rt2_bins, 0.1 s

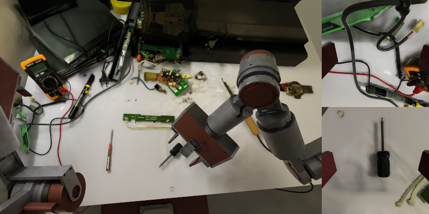R 310 -49 89, -22 27 -94, 78 63 0, 84. L 467 430 81, -1 0 -100, 100 3 -1, 84. Camera 259 77 624, 34 -12 -93, -7 -99 10

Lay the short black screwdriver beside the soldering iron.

0 128 127 127 128 128 127 0 128 128 128 128 128 128 0
